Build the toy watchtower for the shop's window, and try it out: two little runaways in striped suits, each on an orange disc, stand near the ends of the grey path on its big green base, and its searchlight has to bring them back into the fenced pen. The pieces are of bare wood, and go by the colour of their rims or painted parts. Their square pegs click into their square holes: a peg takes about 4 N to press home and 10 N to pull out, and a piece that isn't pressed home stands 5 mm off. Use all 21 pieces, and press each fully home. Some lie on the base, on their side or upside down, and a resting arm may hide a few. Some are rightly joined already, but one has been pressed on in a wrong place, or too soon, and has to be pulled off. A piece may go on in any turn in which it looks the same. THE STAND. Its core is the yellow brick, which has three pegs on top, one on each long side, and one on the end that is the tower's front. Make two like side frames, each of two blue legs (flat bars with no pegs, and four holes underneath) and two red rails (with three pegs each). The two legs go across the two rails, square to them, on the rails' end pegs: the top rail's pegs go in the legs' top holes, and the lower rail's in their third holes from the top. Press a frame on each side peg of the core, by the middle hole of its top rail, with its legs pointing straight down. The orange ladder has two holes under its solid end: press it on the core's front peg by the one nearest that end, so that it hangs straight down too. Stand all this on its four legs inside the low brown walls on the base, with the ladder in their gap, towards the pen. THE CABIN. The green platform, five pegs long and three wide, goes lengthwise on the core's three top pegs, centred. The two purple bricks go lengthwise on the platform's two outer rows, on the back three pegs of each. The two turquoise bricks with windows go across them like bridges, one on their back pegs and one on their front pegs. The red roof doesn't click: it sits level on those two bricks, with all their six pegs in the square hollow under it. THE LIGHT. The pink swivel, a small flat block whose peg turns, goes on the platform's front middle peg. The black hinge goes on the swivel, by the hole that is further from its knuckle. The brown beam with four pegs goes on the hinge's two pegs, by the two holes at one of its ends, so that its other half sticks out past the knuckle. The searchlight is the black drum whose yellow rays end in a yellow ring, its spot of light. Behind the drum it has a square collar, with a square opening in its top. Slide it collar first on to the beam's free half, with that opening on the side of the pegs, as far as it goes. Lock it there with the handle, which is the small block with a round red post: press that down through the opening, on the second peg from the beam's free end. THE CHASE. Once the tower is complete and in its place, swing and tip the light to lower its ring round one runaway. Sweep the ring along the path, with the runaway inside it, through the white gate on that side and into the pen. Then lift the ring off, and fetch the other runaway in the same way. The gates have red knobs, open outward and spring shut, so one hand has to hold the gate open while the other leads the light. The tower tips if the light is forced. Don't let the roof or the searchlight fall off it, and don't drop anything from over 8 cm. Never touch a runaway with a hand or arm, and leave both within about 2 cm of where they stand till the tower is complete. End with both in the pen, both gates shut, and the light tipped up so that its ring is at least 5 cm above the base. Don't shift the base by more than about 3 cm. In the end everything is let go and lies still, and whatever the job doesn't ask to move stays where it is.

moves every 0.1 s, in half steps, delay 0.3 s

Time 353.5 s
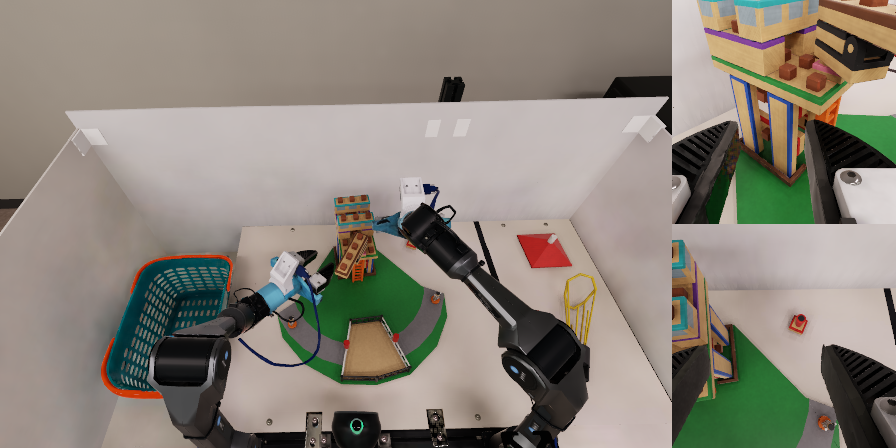C550 R542662384509577563600492495075 L489688377568523569571501430043

R545486450497500505500
R525484464500498507500
R524484465500498507500
R530486460500498507500
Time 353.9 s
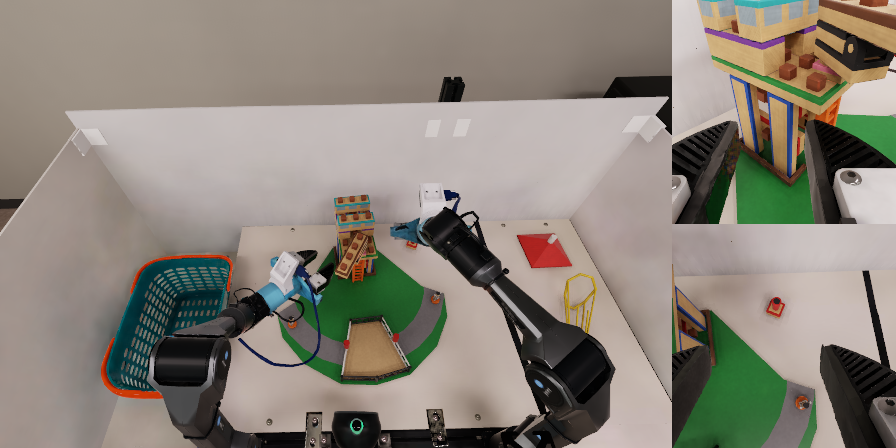C550 R552662378512579560599492492075 L489688377568523569571501430043

R541486453500500504500
R524484465
R526484467501500506500
R533486462501500506500
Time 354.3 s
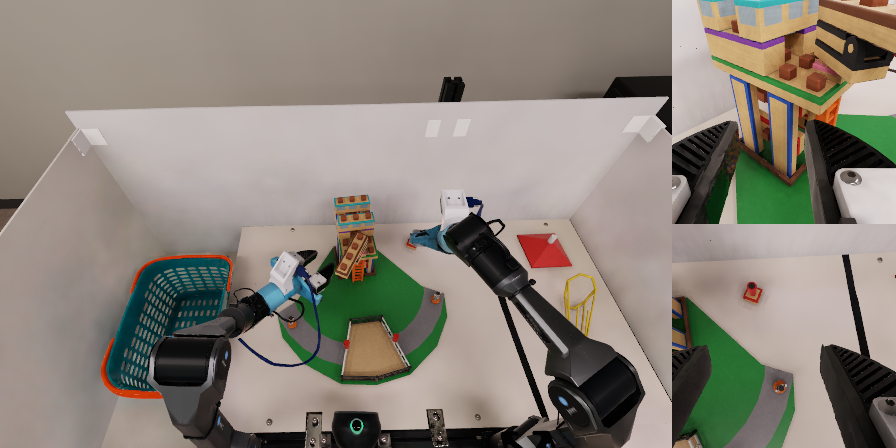C550 R562662371514581557599491489075 L489688377568523569571501430043

R545486455500500504500
R526486467
R527486468502500504500
R534488465503500502500
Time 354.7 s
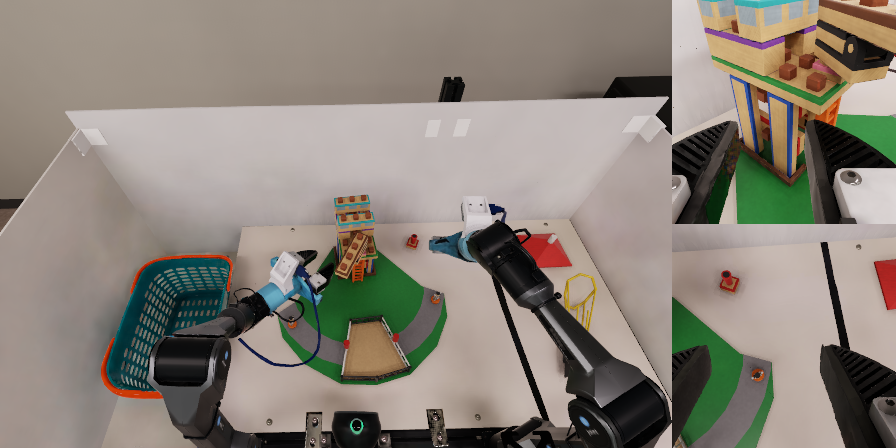C550 R572661365516582555599490486075 L489688377568523569571501430043

R548488457503502502500
R528486470
R528486470504498500500
R535486467503500499500
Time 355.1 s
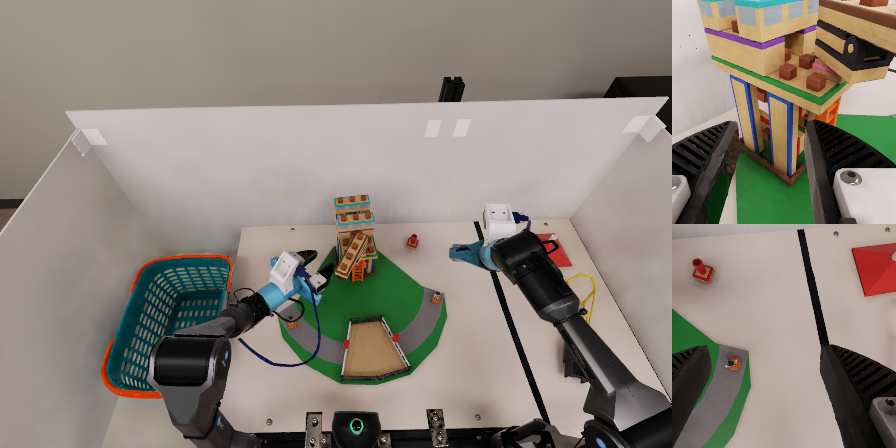C550 R582661359519583553598489483075 L489688377568523569571501430043

R548488462504502498500
R529486473
R529486473504500498500
R535486470505500496500
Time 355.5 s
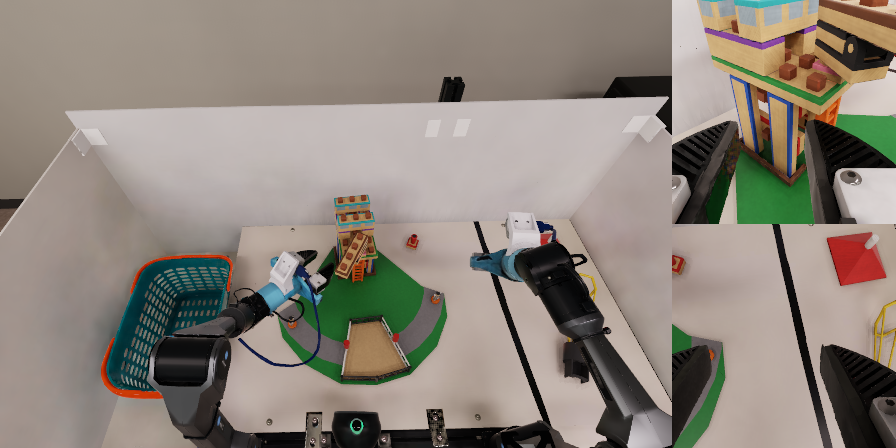C550 R591661353523583551597486479075 L489688377568523569571501430043

R549488463503502495500
R530488474
R531486477503500495500
R538488474503502492500
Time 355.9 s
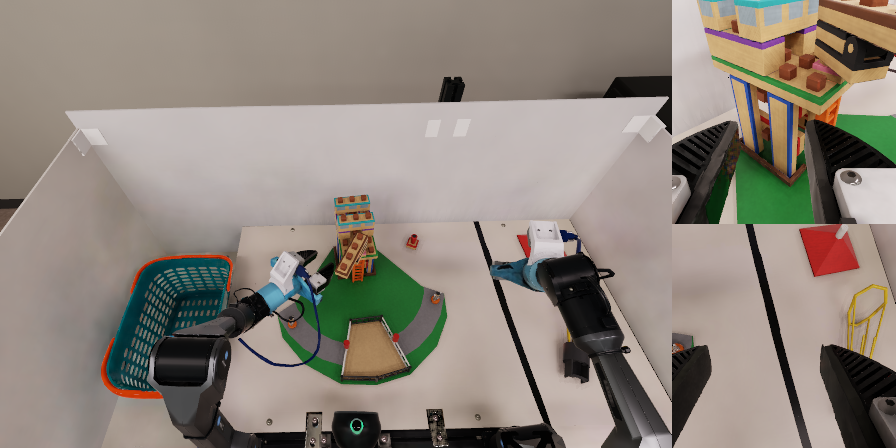C550 R603661345529582549595481475075 L489688377568523569571501430043

R552488466501504491500
R534488479501502494500
R533494481498502492500
R538504477494504491500
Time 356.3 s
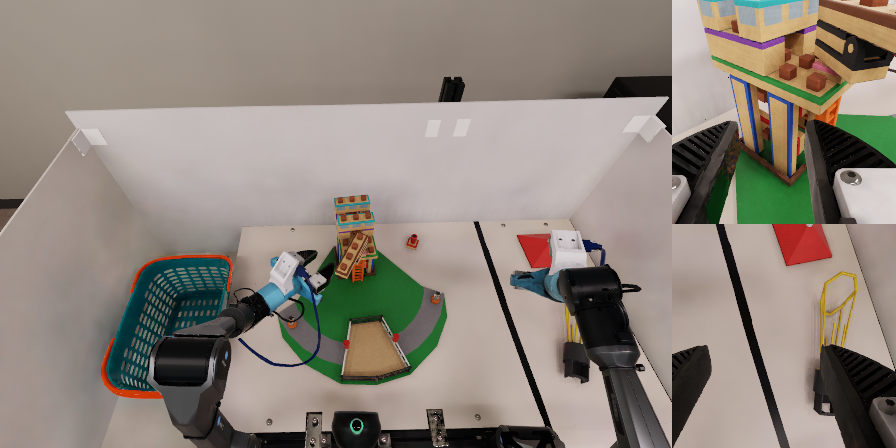C550 R611661340534582546593477472075 L489688377568523569571501430043

R552512469489508491500
R539504480494504491500
R533518485489504495500
R532536487485508498500
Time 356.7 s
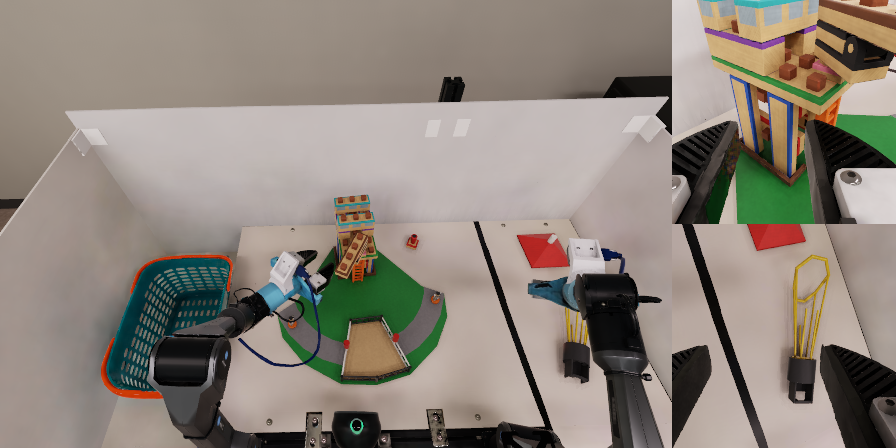C550 R621663333541583538590470468075 L489688377568523569571501430043

R534546488481510500500
R530558490478510501500
R525566494476512501500
R519560500479510503500
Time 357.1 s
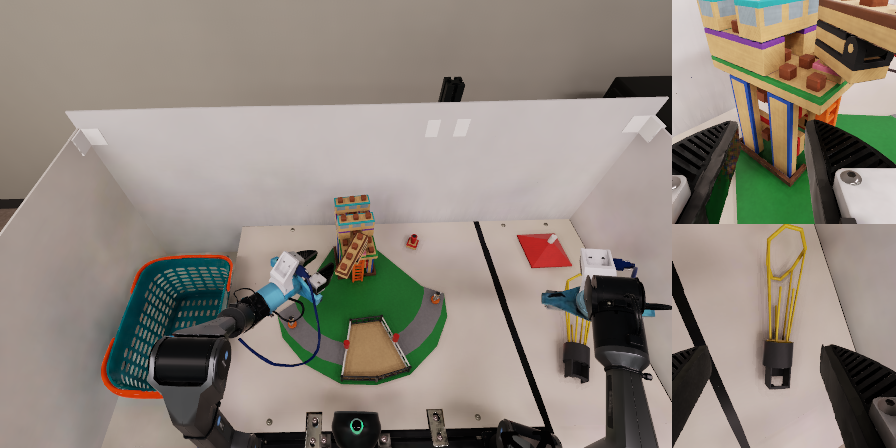C550 R628668329544585528588466466075 L489688377568523569571501430043

R518562502479512503500
R518566502479514503500
R515558502482512503500
R518562502478514501500
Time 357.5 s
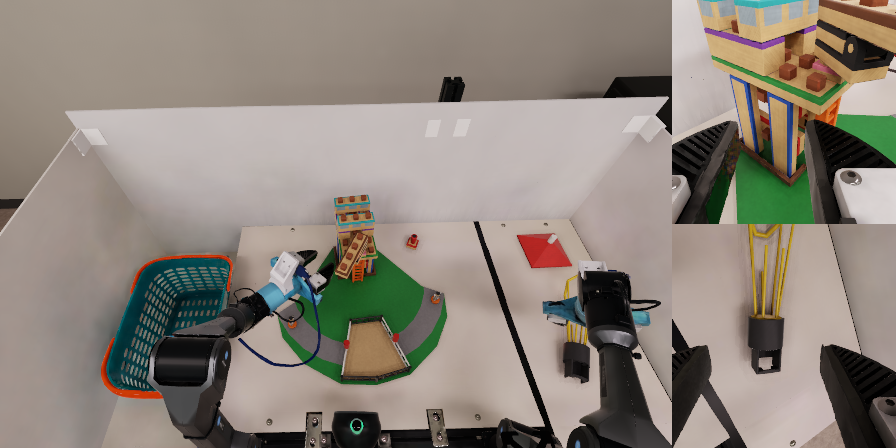C550 R633680325544589510586461466075 L489688377568523569571501430043

R517560503479514499500
R517556503482514498500
R511548505485512498500
R509538508489508498500
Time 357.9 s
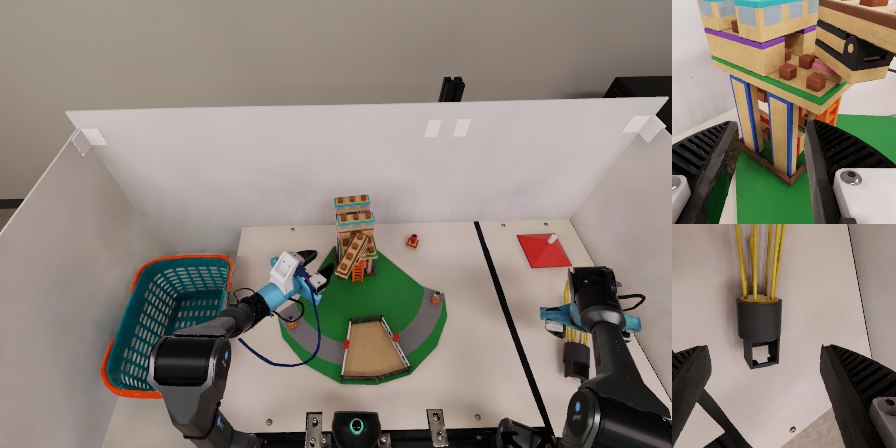C550 R636691322543590492583457465075 L489688377568523569571501430043

R507530511494506499500
R506524513497504498500
R505520515499502497500
R501518517499502497500
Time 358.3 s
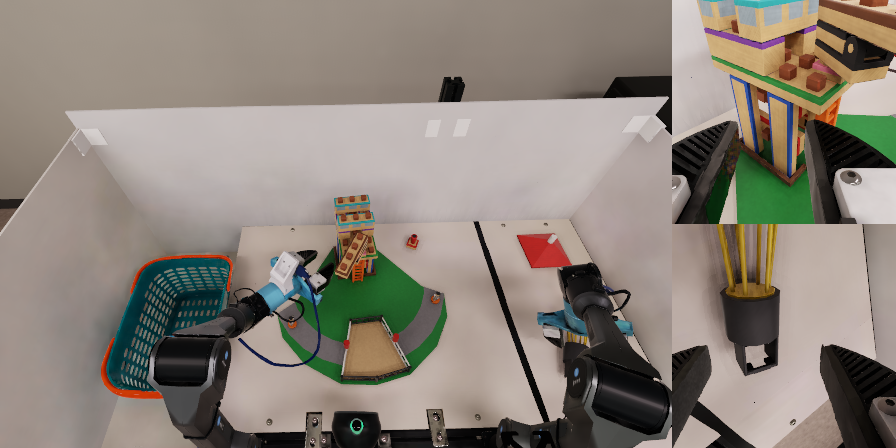C550 R639699319541588478581453464075 L489688377568523569571501430043

R501516517
R501516517499500497500
R501516517499500497500
R500512519
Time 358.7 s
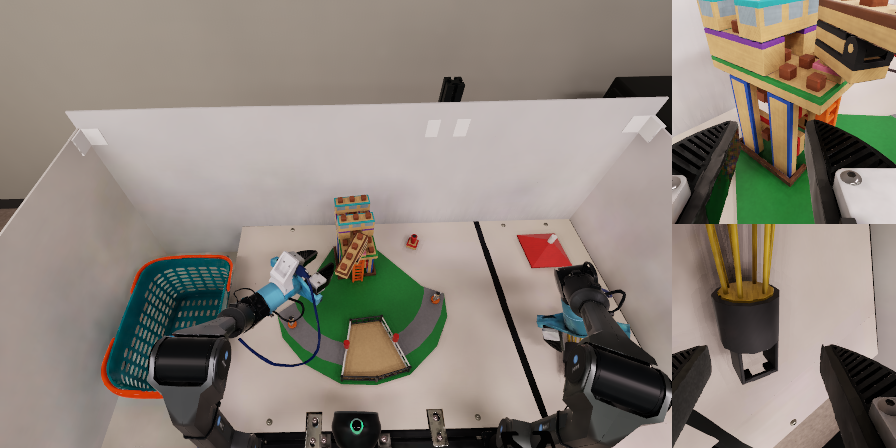C550 R641704318541587472579451463075 L489688377568523569571501430043

R497506519
R496500521507498497500
R496500521507498497500
R496498521506498499500
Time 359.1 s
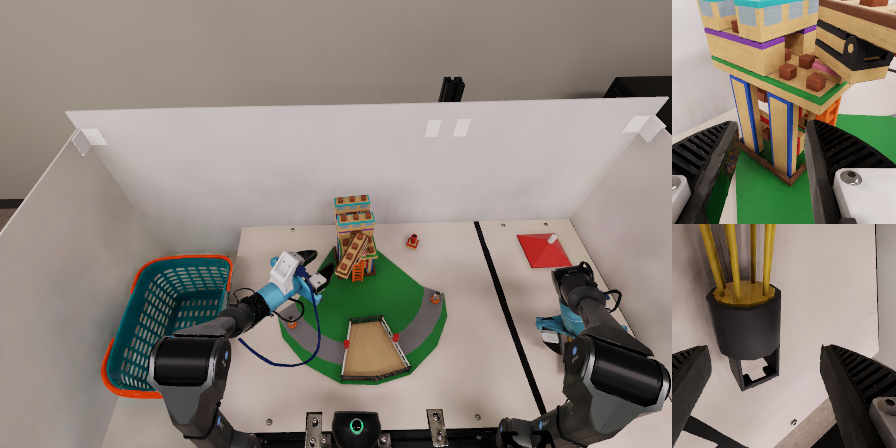C550 R641706318541586469579450464075 L489688377568523569571501430043

R496498521506498499500
R496498518
R497498517
R498498515
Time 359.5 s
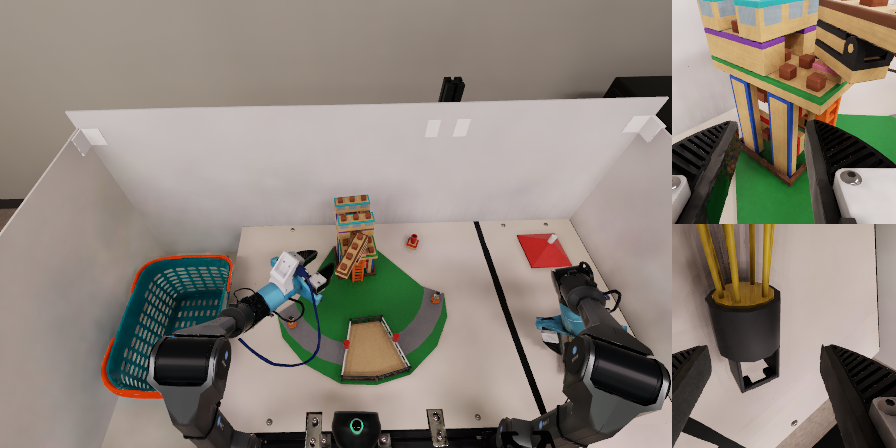C550 R641706318541586469578450463075 L489688377568523569571501430043

R499498509
R500498504
hold
hold
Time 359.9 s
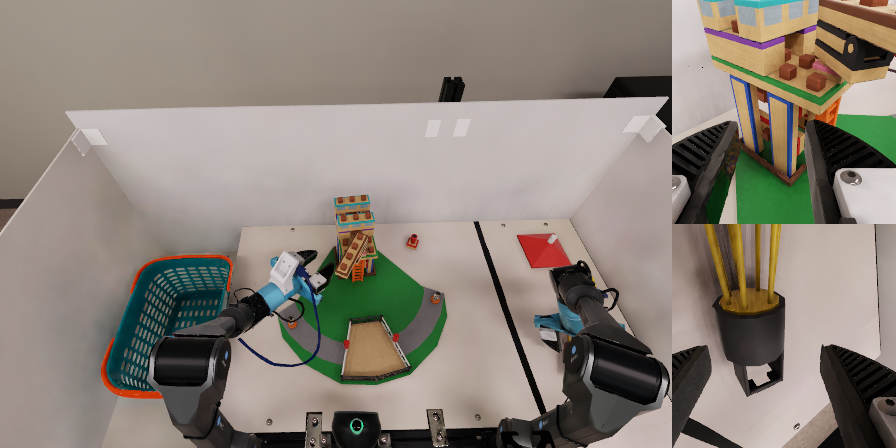C550 R641706320542586471578450463075 L489688377568523569571501430043

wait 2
R503518502
R508532503501498503500
R508530503
R508532495
R506530487
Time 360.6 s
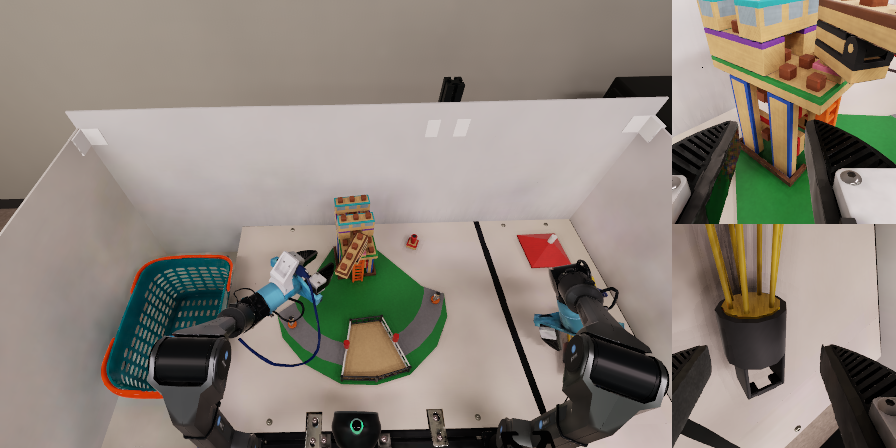C550 R641707321542586472578450463075 L489688377568523569571501430043

R507530485499500502500
R507526485
R509524486
R509522486
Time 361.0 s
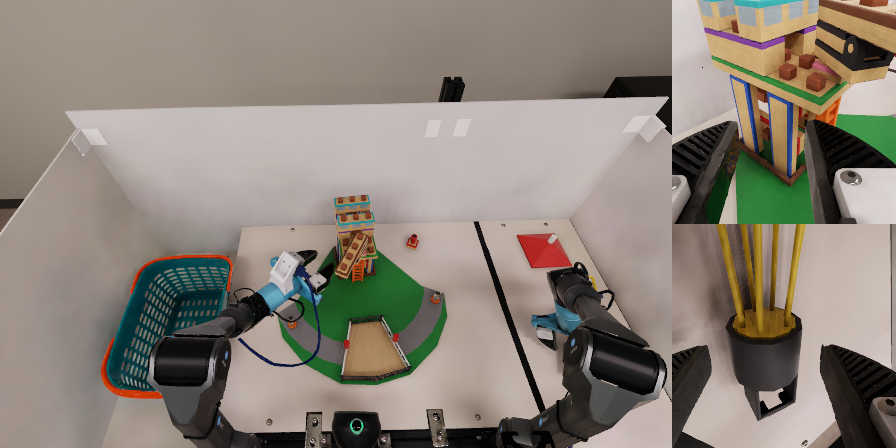C550 R642711322541587474580452463075 L489688377568523569571501430043

R506520487
R506518487
R506516487
R504512486
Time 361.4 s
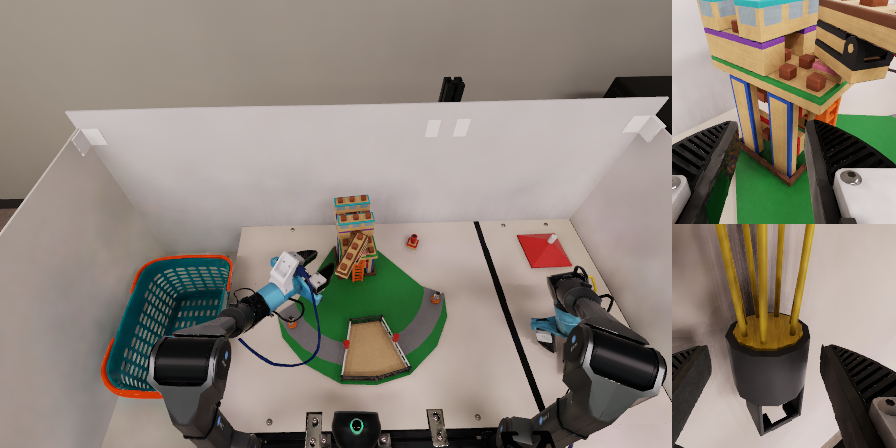C550 R643715322540588474580453463075 L489688377568523569571501430043

R504508486
R503504488
R503504488
R501504487497500501460
